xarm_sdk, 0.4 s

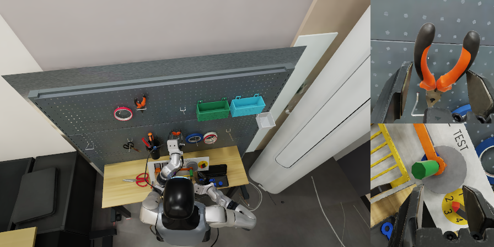R 252 -77 211, 75 56 -34, 60 -37 71, 39. L 402 50 426, 100 4 4, 4 -100 -6, 57. Camera -149 -17 1328, 57 2 -82, 4 -100 0
right.set_servo_cartesian([252.0, -77.0, 211.0, 115.4, -37.8, 110.6])
right.set_gripper_position(402)
left.set_servo_cartesian([401.9, 49.8, 425.7, -54.3, -86.1, -123.3])
left.set_gripper_position(587)

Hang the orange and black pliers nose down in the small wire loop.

right.set_servo_cartesian([252.0, -77.2, 211.0, 115.4, -37.9, 110.6])
right.set_gripper_position(414)
left.set_servo_cartesian([408.0, 51.0, 432.4, -45.7, -85.2, -131.3])
left.set_gripper_position(409)
